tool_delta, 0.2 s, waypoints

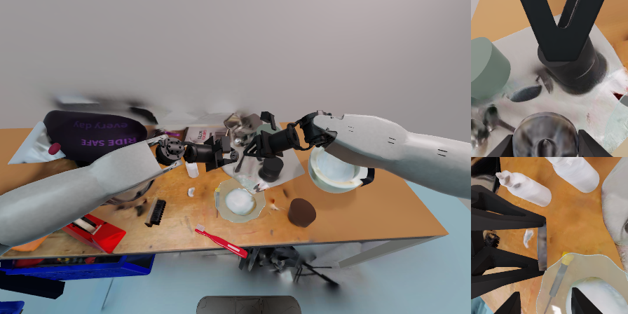R 44 398 371, -74 64 21, 66 64 40, 30. L -13 429 385, 80 49 36, 13 45 -89, 39. Base. Head 0 48. Camera 598, 0 75 66, 100 0 0

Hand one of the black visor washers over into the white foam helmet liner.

R501501501500500500501 L500500500500500500490 B499500500
